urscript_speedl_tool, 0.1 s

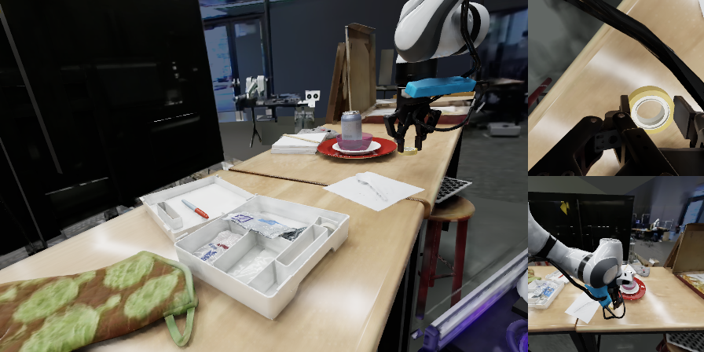R 366 222 714, 1 100 1, -100 1 -7, 44. Camera 286, -4 35 94, 99 10 0

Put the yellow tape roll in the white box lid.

speedl(in_tool([0.029, 0.123, -0.009, -0.01, 0.01, 0.15]), a=5)
rq_move(244)
